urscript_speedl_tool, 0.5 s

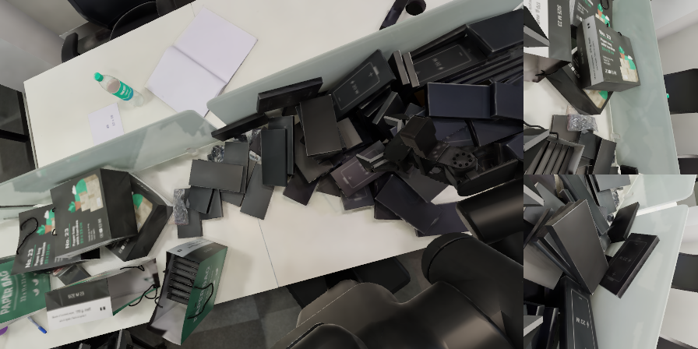R 151 631 150, -65 59 48, 59 -1 81, 107. L -469 519 -327, -36 61 71, 93 18 32, 88. Camera 877, -18 98 9, 98 18 0

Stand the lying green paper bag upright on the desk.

speedl(in_tool([0.000, 0.000, 0.000, 0.00, 0.00, 0.00]), a=5) # right
rq_move(0) # right
speedl(in_tool([-0.066, -0.068, 0.108, 0.88, -0.31, 0.92]), a=5) # left
rq_move(125) # left
